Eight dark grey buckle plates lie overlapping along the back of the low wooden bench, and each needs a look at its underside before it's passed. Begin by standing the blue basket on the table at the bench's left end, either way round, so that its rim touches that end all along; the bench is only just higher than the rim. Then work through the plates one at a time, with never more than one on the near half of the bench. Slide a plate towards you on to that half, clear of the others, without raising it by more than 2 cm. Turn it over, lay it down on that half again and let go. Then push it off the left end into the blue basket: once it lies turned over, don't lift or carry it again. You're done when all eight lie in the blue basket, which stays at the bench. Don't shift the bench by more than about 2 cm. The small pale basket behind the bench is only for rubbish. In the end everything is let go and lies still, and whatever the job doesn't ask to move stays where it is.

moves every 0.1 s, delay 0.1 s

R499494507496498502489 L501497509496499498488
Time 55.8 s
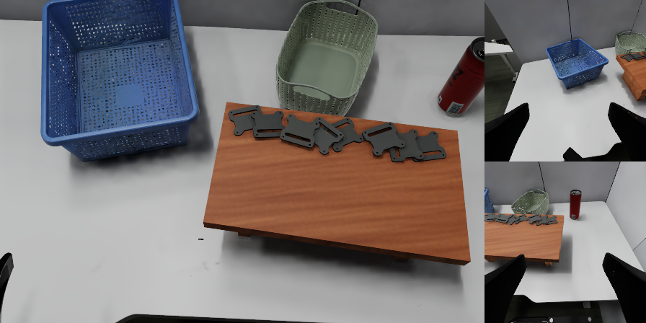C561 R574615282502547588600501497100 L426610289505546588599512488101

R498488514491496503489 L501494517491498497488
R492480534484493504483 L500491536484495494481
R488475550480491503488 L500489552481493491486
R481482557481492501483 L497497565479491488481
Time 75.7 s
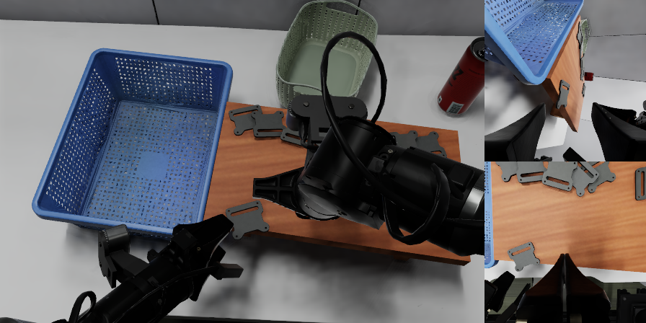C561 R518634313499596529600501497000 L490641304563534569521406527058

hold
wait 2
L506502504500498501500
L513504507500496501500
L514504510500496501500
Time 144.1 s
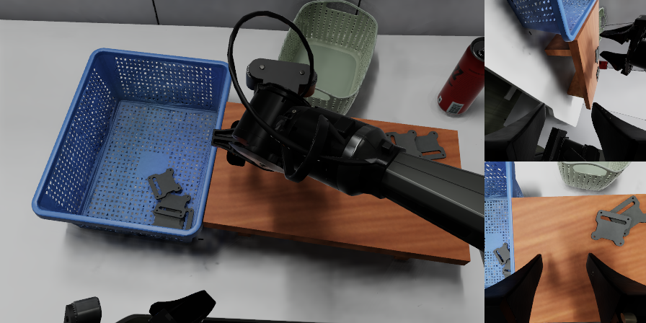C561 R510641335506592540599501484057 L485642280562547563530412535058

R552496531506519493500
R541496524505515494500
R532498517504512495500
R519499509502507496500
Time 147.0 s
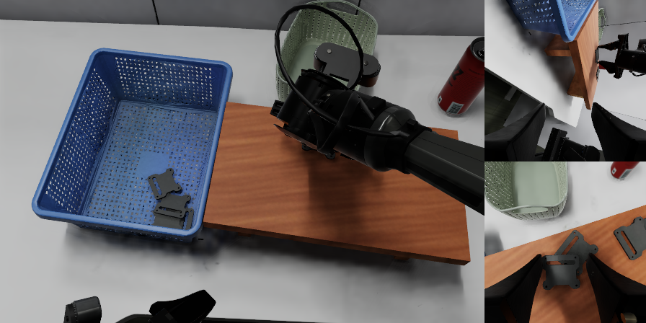C561 R530645344524587543591496458056 L484642280562547564531411535058

R498509500499499500494
R498509499499499499494
R499509499498499499494
R498509499498499499494
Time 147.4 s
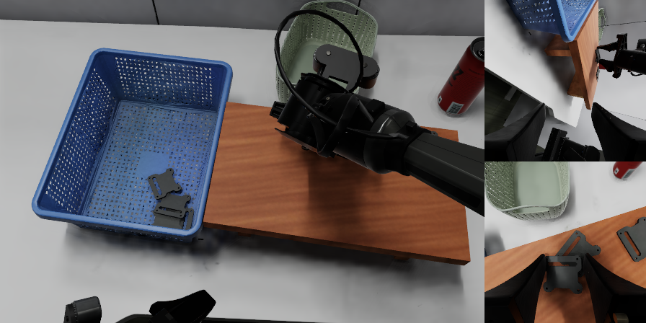C561 R529645345523587544591497459048 L484642280562547564531411535058

R499508499498499499494
R500507498499500499495
R500507498
R500508498
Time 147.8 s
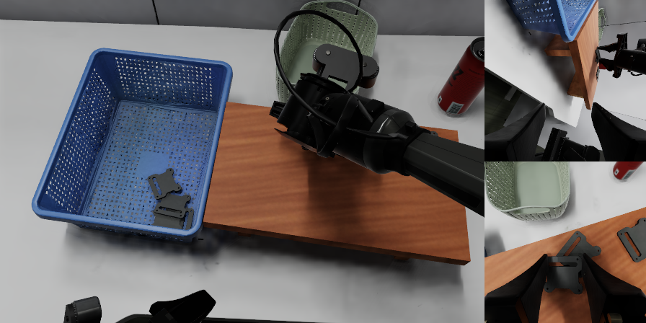C561 R529645345523587544591497459042 L484642280562547564531411535058

R500508498
R500508498
R500508498
R500507498
R500507498
R500508498
R500507498
R500507498
R500507498
R500507498
R498495494497499500520
R495483490496499501520
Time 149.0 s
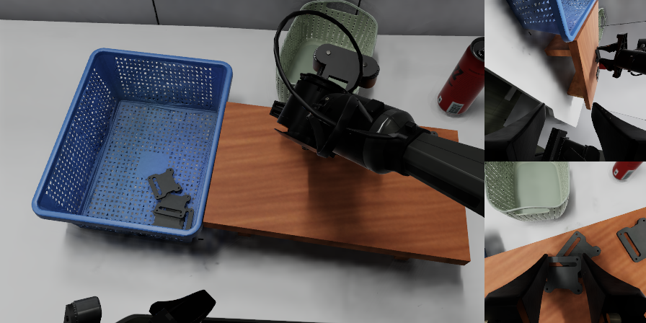C561 R529645345523587544591497459046 L484642280562547564531411535058

R490483482495499503511
R488484476495499504500
R490486482498500504500
R495488490500500503500
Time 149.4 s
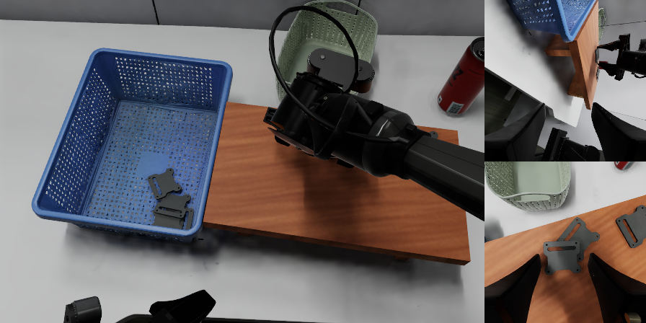C561 R526643340521589539592496460062 L484642280562547564531411535058

R499491496
R501492498
R500492498
R500492498
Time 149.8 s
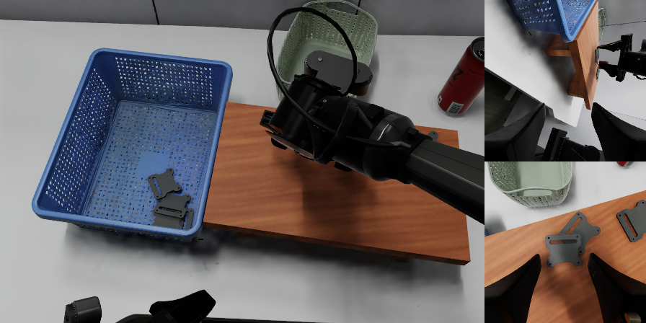C561 R525643339520590539592497461062 L484642280562547564531411535058

R500493498
R500496499
R500498499
hold
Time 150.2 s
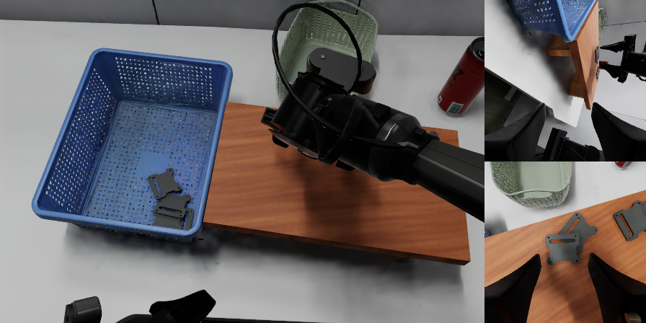C561 R526641338520590540592497460062 L484642280562547564531411535058

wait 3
R499505501500498501500
R498511502501496501500
R498515502501496501500
R498516502502497501500
R499515502
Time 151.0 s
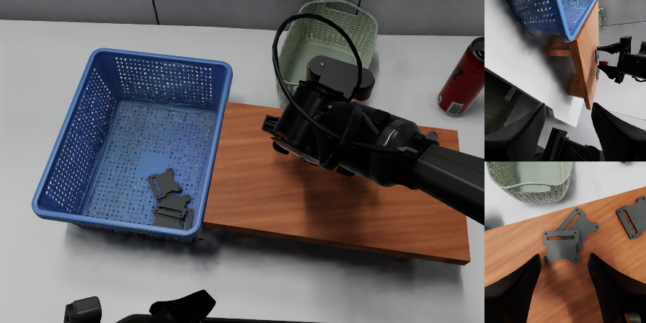C561 R526644337519590539592497462062 L484642280562547564531411535058

R500515502
R500511502501499500495
R499508503501499500495
R499508502500498500494
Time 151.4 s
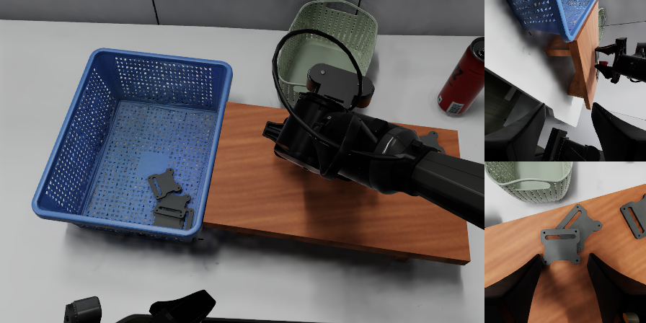C561 R526646337518590541593499462059 L484642280562547564531411535058

R500508502500499499494
R501507501500499499494
R501507501499499499494
R501507500499499499494
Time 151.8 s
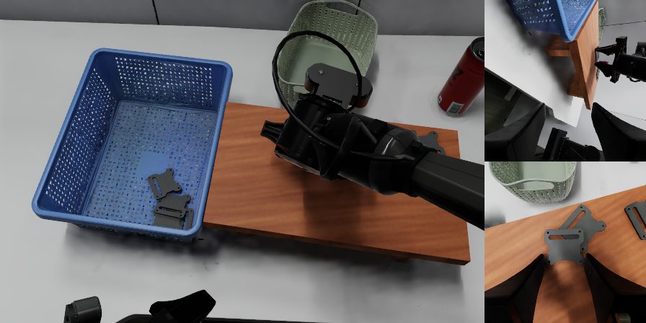C561 R525646338516589542593500463051 L484642280562547564531411535058

R502507500499500499494
R503506500499500498495
R503506500499500499495
R503506500499500499507
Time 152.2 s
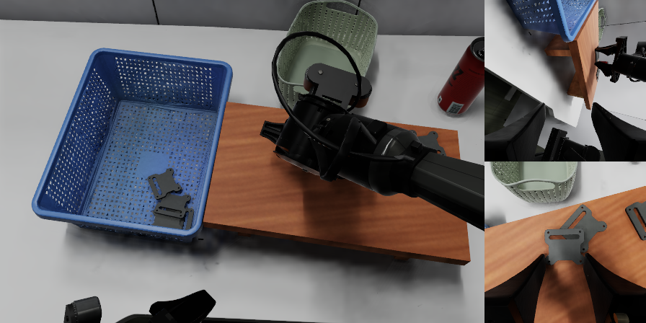C561 R525646338516589542593500464049 L484642280562547564531411535058

R503506500
R503506499
R503506500
R502506500
R503506499
R503506499
R503506500
R501497499498500499505
R498488498
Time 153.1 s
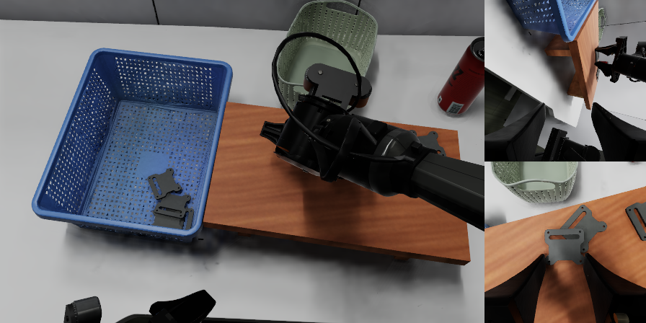C561 R525646338516589543593500464049 L484642280562547564531411535058

R497487498
R496487497
R491489492
R485491487
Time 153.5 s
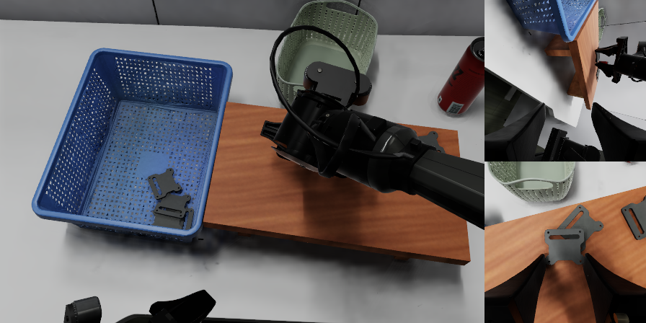C561 R525645337518590540593497464049 L484642280562547564531411535058

R481491483
R481491482
R487491488
R492491494
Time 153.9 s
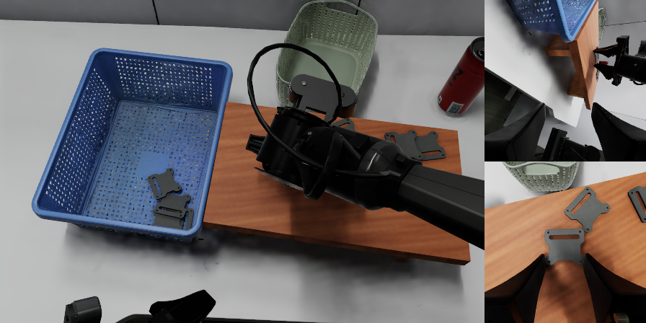C561 R520645331518590540594497465049 L484642280562547564531411535058

R495491499
R497492500
R497491501
R497492501
R497492501
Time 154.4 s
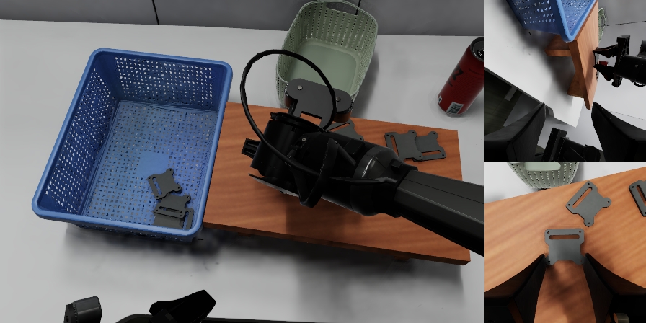C561 R519645330518590540594497465049 L484642280562547564531411535058

R498494501
R499496500
R499497500
R499498500
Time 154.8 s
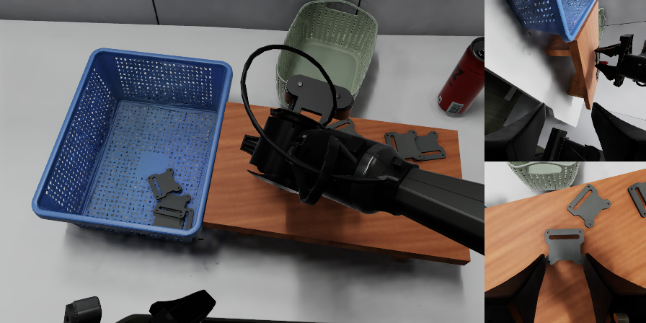C561 R519644331517590541593498464049 L484642280562547564531411535058

hold
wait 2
R495500492500495500500
R490501485500489501500
R484503475499480501500
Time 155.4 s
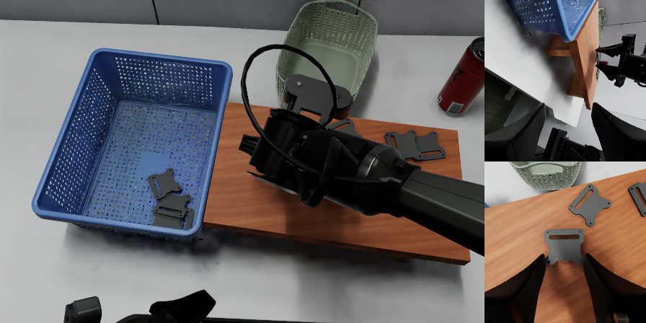C561 R518643329516590541594499467049 L484642280562547564531411535058

R480505470498474502500
R478505470498469503500
R479505472497467503500
R479505472497467502500
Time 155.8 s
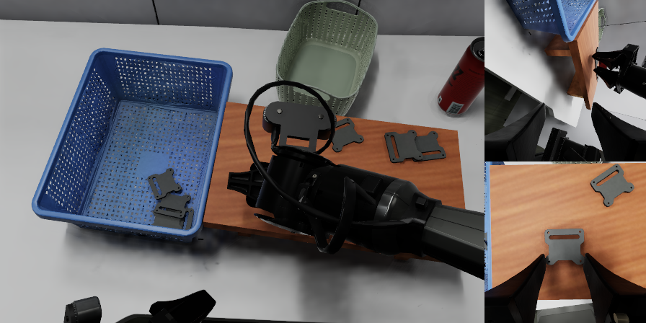C561 R511643320500591542600501496049 L484642280562547564531411535058

R478505471497467502500
R479505472498476502500
R480505474499484501500
R485505480500492501500
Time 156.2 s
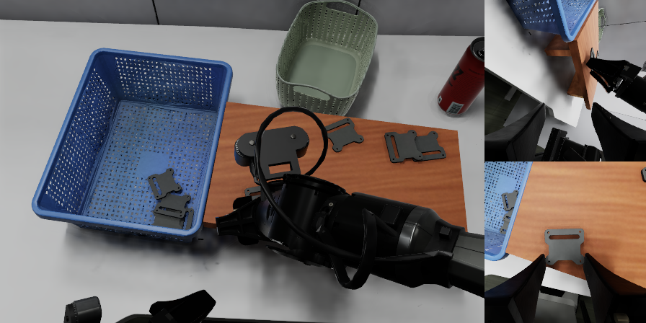C561 R504644312488592537597503523049 L484642280562547564531411535058

R489507484500496501500
R494507491
R497506497
R498506500
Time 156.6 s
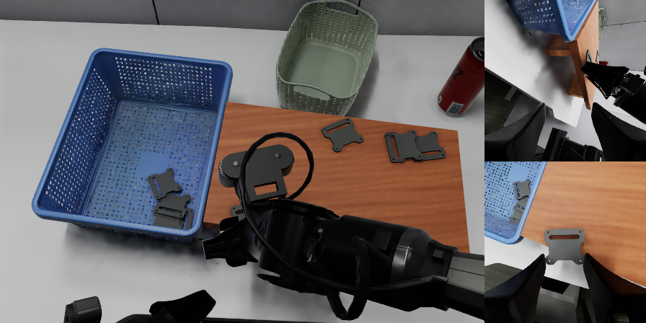C561 R501644307486592536596504527049 L484642280562547564531411535058

R499507501
R499505501500499499514
R499503500500499499514
R501491501500499499506 L504500513502500498500
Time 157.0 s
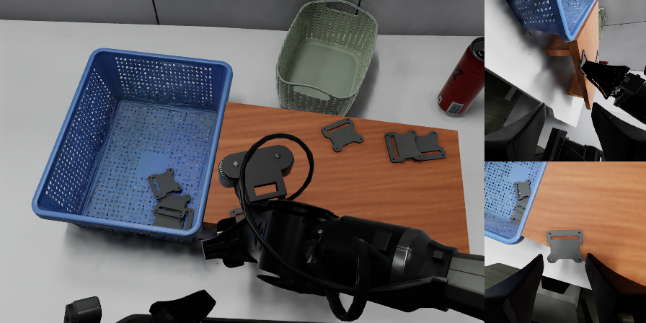C561 R501644307485592536596505527062 L484642280562547564531411535058

R502481501 L507499527504500496500
R516475506498507498460 L512500544506500495500
R530474511495514496460 L514501553507501495500
R541482515493520495460 L513502545506502496500
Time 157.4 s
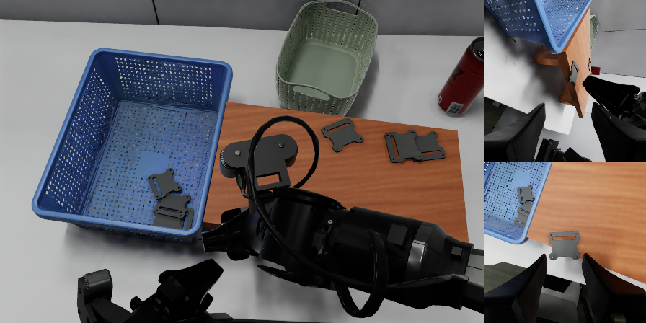C561 R502638307487592536597505523036 L487640292562540568524408532058

R546490517492522495474 L512502534505503497500
R538497514493518497489 L508501518503503498500
R529499510495514498500 L504498508502501498500
R516500506497508499500 L503497502
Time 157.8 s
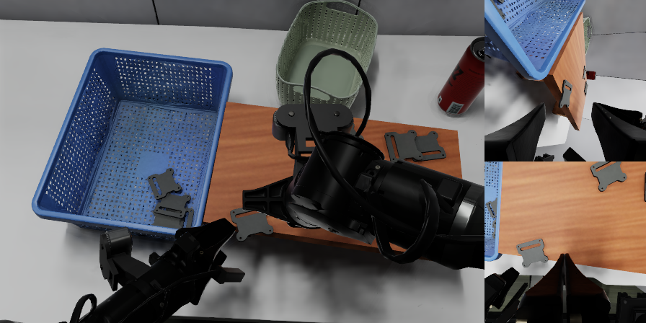C561 R516634312499595530600501502000 L490642303564536568523407528058

R507501503499504500500 L501498501
R503501502 L501498501
R501501502 L501498501
R501502502
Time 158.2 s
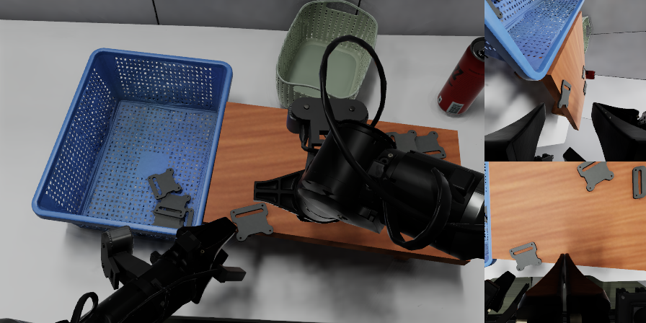C561 R519633312500596529600501497000 L491641303564535568522406527058

R501502502
R501502501
hold
hold
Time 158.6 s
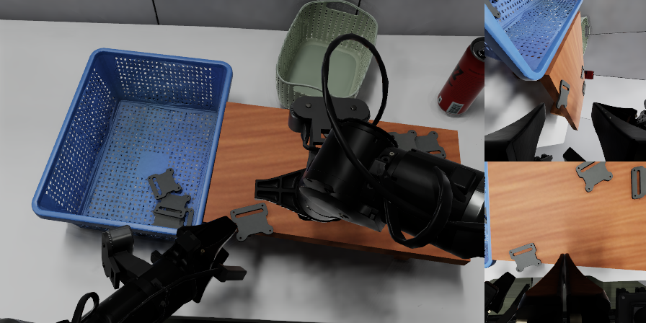C561 R519634312501596529600500496000 L491641303564534569522406527058

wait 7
L508504504500497500500
L515507508500494500500
L516506511500495499500
L512504513499496499500
L507502509499498500460
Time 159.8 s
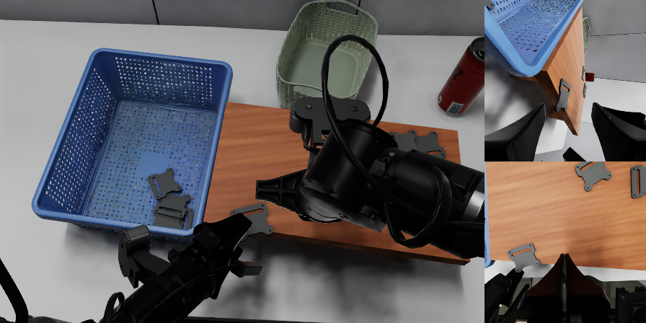C561 R519634312501596529600500496000 L496643306561534571520406527058

L503501505500499500460
L501503501499500501460
L499503500499500501476
L499502501499500501493
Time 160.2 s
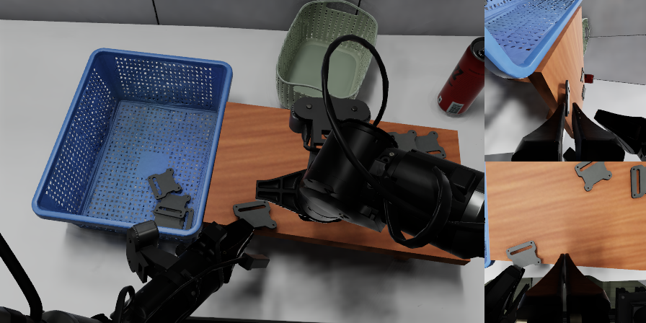C561 R519634312501596529600500496000 L497643307561533572519406527006

L499502500
L501489502503502505500
L504476504506504509500
L506470508518509523499
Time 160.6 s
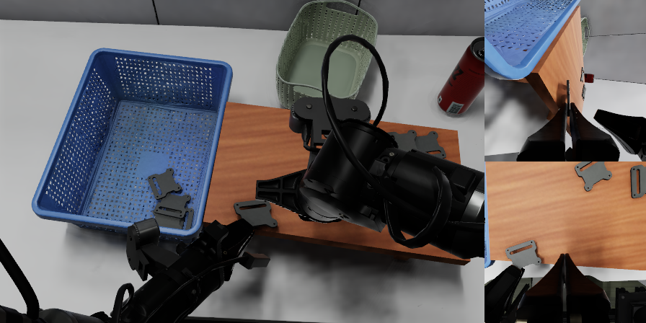C561 R519634312501596529600500496000 L498641307561534571522406526003

L506470511528514534499
L504479509536519545499
L503486506540521550499
L502491503542522552499
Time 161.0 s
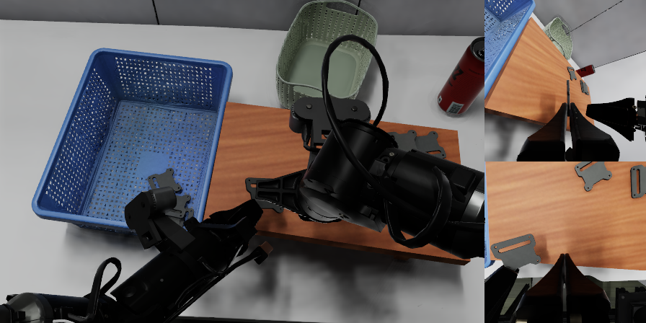C561 R519634312501596529600500496000 L500633311560535572558419491003

L501493502543522552499
L500494501543522552499
L499495501543522552499
L499495500543522551499
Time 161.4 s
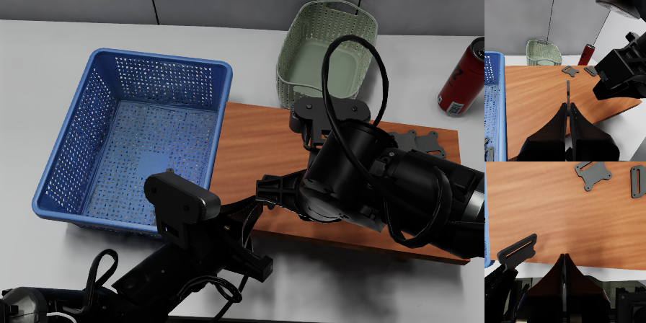C561 R519634312501596529600500496000 L502631311560534573579489440003

L499495500543522551499
L498497499542522551499
L497499498542522551499
L495505495541521549499
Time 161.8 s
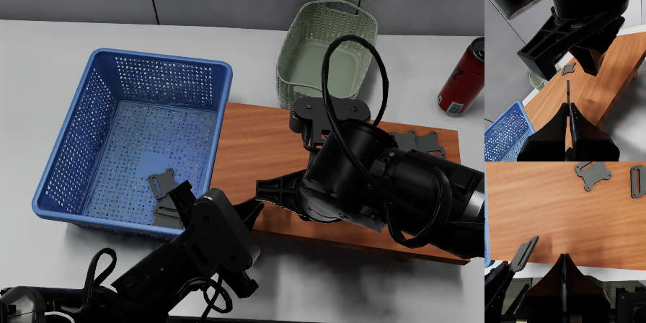C561 R519634312501596529600500496000 L502631310559533573552554434003

L494509492540521548499
L492516491533516540499
L491522492527513532499
L492523494517508520499
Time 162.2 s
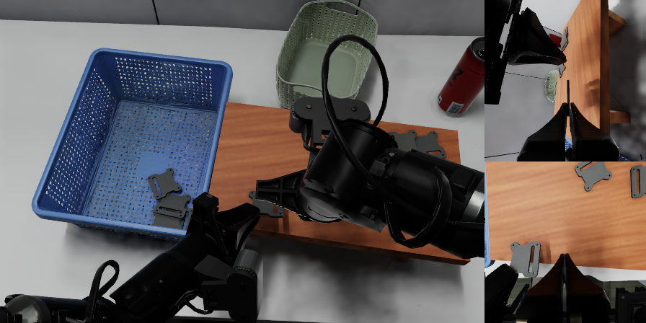C561 R519634312501596529600500496000 L502635307560532573501591459003

L494522495511505513499
R496502497495504500500 L497513497506503506499
R491505494491507500500 L498505498504501502499
R488509492491510500500 L497504497501501501540
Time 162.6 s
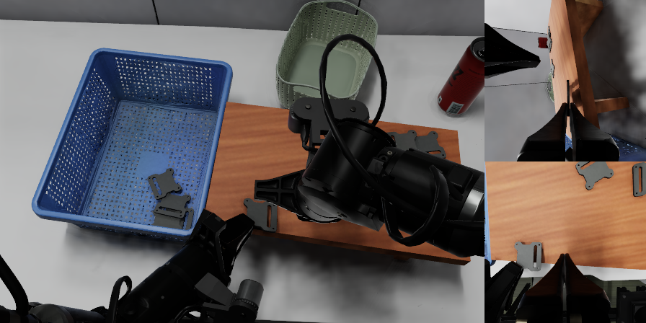C561 R518634312500596527600501495000 L501641306560531574485595472003

R488513490492512500500 L496503497500500501540
R489519490489511500500 L497502497500500500540
R489523491485509501500 L497502498500500500525
R492522493488506501500 L489498491500502500511
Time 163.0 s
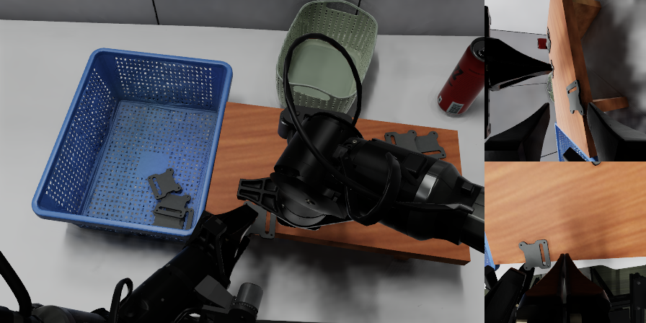C561 R514640310502599516598501482000 L500642306560531573484595473051

R496520496493503501500 L481495484500504500500
R498514498 L476492481500506499500
R499512500 L474491481500508499500
R500508500 L483495486500506500500
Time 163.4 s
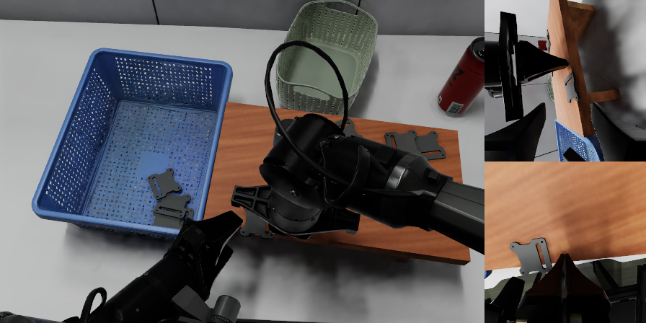C561 R513646308502600508597500478000 L494640301563531571483595474057

R500504500 L492498492499504500500
R500503500 L497499497
R500503500 L499499498
R500503500 L498500498
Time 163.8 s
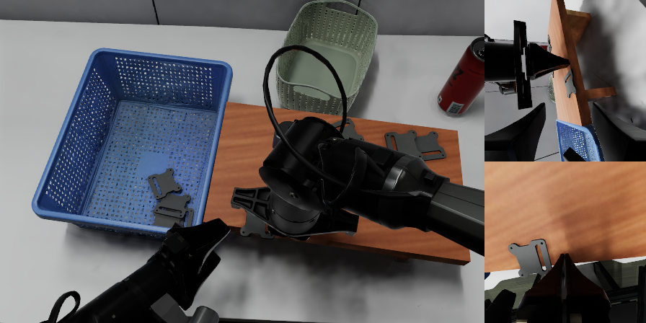C561 R513647308501600508597500478000 L492639299566531568482595474057

R500503500 L498500499
R500502500 L498500499
R500502500
R500502500
